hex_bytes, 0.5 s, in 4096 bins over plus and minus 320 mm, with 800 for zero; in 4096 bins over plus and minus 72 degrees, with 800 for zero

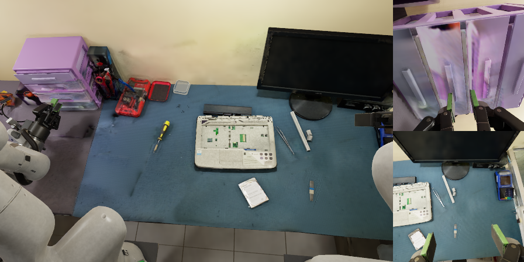R 385 571 320, 5 87 49, 100 -2 -6, 88. L -632 865 615, 30 0 95, -1 -100 0, 29. Camera 983, -6 88 47, 100 7 0

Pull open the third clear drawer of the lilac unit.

8008008008008008000008237AF887800800800AC8
